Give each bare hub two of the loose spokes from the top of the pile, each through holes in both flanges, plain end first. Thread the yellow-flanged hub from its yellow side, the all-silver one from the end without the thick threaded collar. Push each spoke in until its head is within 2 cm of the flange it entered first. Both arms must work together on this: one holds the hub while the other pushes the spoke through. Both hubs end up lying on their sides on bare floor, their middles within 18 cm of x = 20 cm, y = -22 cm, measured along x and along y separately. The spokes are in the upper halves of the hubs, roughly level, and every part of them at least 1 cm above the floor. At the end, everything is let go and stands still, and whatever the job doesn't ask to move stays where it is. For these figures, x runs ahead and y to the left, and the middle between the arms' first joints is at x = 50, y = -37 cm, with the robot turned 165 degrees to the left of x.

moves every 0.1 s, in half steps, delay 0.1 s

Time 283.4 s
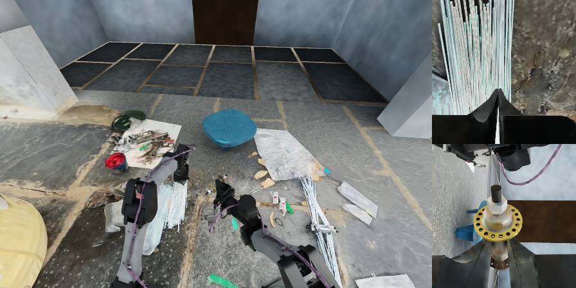C545 R495664353426505567498400505017 L450712382499596528600499508000

L503482506
L501482504
L501482504
L501484504
L500484503
L500486503
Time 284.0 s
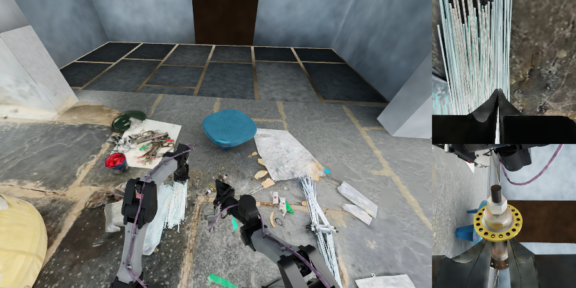C545 R495664353426505567498400505017 L450711383500596529600498508000

L500484503
L500486503
L501486501
L501492499503500500514
L501498496503500500508
L501500493501500499506
L501504487500500500504
L503506489501500499506
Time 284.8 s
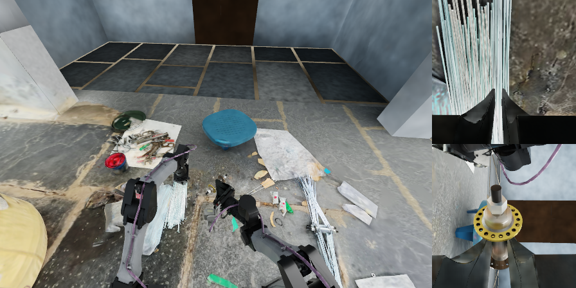C545 R495664353426505567498400505017 L450712383500596530600497508009

L503504489
L503498492
L501494493
L503492497
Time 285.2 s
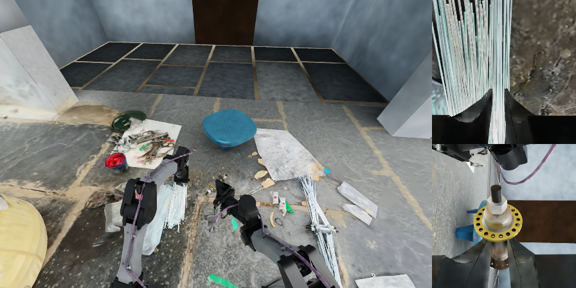C545 R495664353426505567498400505017 L450714382500596530600497508013

L501492496
L503492497
L501492496
L503490497
L501490499
L501490499
L501490499
L501492499
L501492499
L501492499
L501492499
L501492496
L500494497
hold
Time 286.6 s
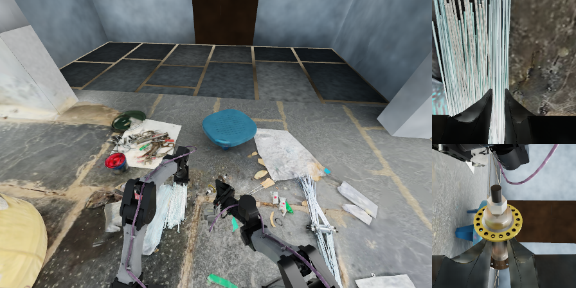C545 R495664353426505567498400505017 L450713382501595531600497508013

hold
L500504497
L500504497
L500504497
L500504497
L500504497
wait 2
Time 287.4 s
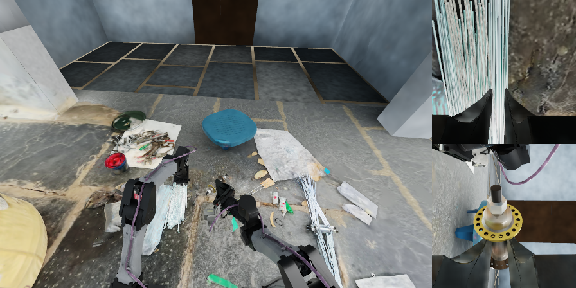C545 R495664353426505567498400505017 L450713381501595530600497508013

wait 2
L500506500
L500514500
L500518500
L499520499
L499518499
L499520499
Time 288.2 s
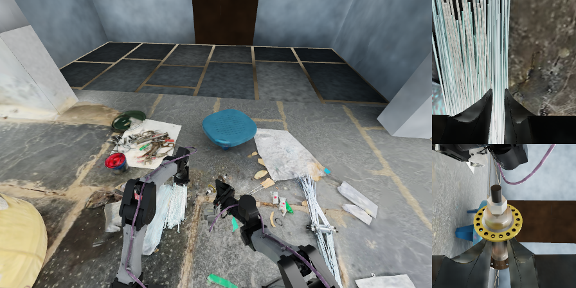C545 R495664353426505567498400505017 L451714381501595531600496508013

L499522499
L499522499
L497520497
L497518497
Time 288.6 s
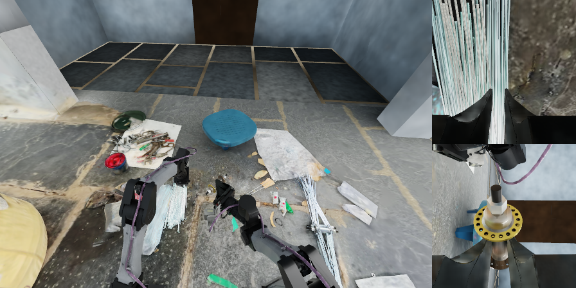C545 R495664353426505567498400505017 L451715381501595532600496508013

L497518497
L497516497
L499516496
L499516496
L497516497
L497516497
L499516496
L497516497
L497516497
L497516497
L497516497
L497516497
L497516497
L497516497
L499516496
L499516496
L499516496
L499516496
L499516496
L499514496
L499514496
L499514496
L499514496
L499514496496500501487
L499514496496500501487
L500514497
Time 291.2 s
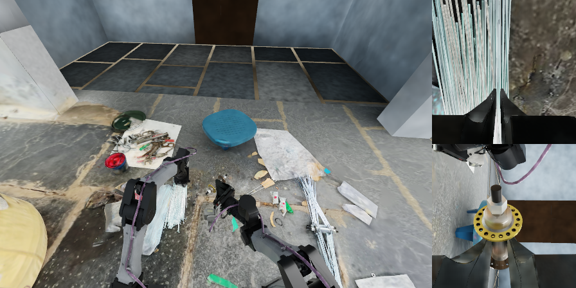C545 R495664353426505567498400505017 L450716382501595532600497508002

L500514497
L500512497
L500512497
L500476497
L500438497
